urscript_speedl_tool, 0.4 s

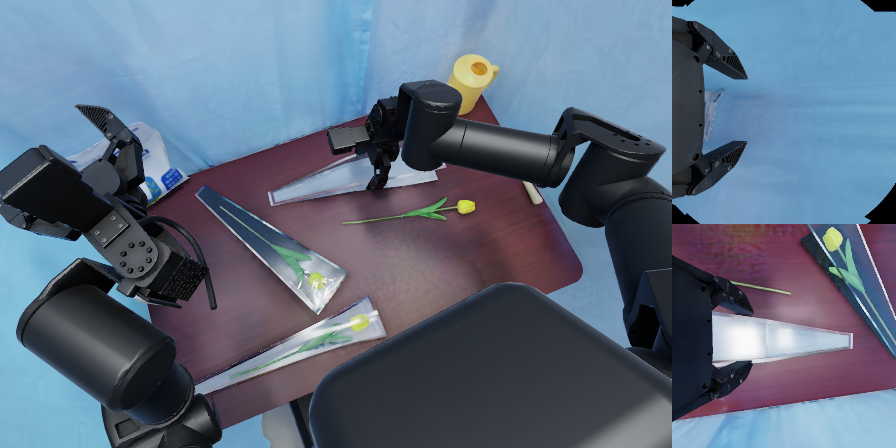R 69 795 373, -18 98 -5, -28 -1 96, 86. L -355 366 220, -74 5 67, 67 0 74, 108. Camera 836, 0 96 28, 100 0 0

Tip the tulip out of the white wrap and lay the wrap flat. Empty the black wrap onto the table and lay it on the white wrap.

speedl(in_tool([-0.007, -0.001, 0.032, 0.01, -0.01, 0.00]), a=5) # right
rq_move(79) # right
speedl(in_tool([0.000, 0.000, 0.000, 0.00, 0.00, 0.00]), a=5) # left
rq_move(0) # left
